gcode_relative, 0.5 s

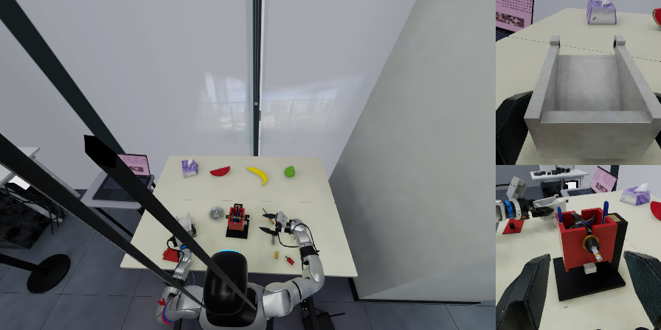R 316 -112 164, 29 95 -11, 96 -29 -1, 60. L 325 296 66, 93 34 -17, 34 -94 0, 81. Camera -76 -66 1005, 67 3 -74, 1 -100 -3

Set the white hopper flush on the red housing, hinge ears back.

T1 G91 G1 X0.0 Y0.0 Z0.0 A0.0 B0.0 C0.0 S60.2
T2 G91 G1 X11.2 Y4.3 Z-1.9 A0.0 B0.0 C0.0 S81.8
